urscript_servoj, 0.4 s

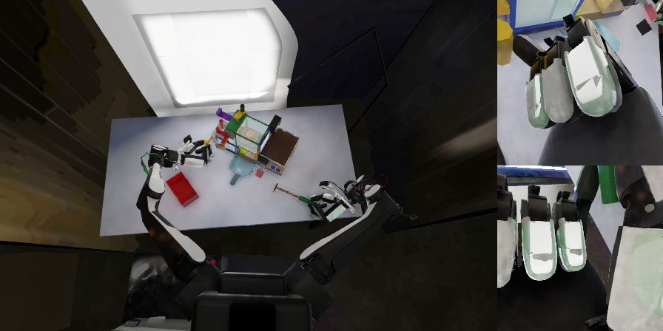R joints -79 -58 89 -96 94 -131, 261 -269 42, 29 35 -89, 91 -40 14, 19, tips 45 99 72, 49 54 77, 24 79 11, 36 79 -5, 51 78 -21. L joints 52 -81 127 75 -89 112, 532 219 78, 80 -35 -49, -50 -84 -22, 17, tips 21 -97 66, 22 -51 69, 16 -78 7, 32 -76 -5, 50 -74 -17. Camera 6 18 1191, 35 0 -94, 1 -100 1
servoj([-1.3714, -1.0069, 1.5486, -1.6751, 1.6357, -2.2936]) # right
rq_move(205) # right
set_thumb([0.045, 0.099, 0.072]) # right
set_index([0.049, 0.054, 0.077]) # right
set_middle([0.024, 0.079, 0.011]) # right
set_ring([0.036, 0.079, -0.005]) # right
set_little([0.051, 0.078, -0.021]) # right
servoj([0.9083, -1.4085, 2.2153, 1.3143, -1.5519, 1.9467]) # left
rq_move(211) # left
set_thumb([0.021, -0.097, 0.066]) # left
set_index([0.022, -0.051, 0.069]) # left
set_middle([0.016, -0.078, 0.007]) # left
set_ring([0.032, -0.076, -0.005]) # left
set_little([0.050, -0.074, -0.017]) # left

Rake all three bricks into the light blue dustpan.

servoj([-1.3732, -1.0116, 1.5363, -1.6799, 1.6548, -2.2979]) # right
rq_move(255) # right
servoj([0.9148, -1.3995, 2.2184, 1.3092, -1.5220, 1.9420]) # left
rq_move(255) # left
